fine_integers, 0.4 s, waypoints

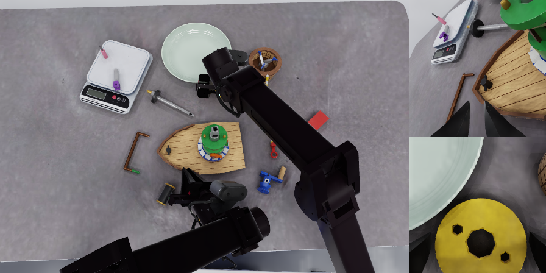R 536 -54 18, 49 -4 -87, -8 -100 1, 87. L 281 53 88, 81 47 -36, 9 -70 -71, 13. Camera 148 13 748, 32 0 -95, 0 -100 0
53627,-5427,1791,30113,-1119,7970,8731,28093,5322,8789,-20968,3486,-11211,1280

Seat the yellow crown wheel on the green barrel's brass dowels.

53591,-5383,1762,30130,-1104,7961,4581,28120,5326,8782,-20972,3470,-11217,1272
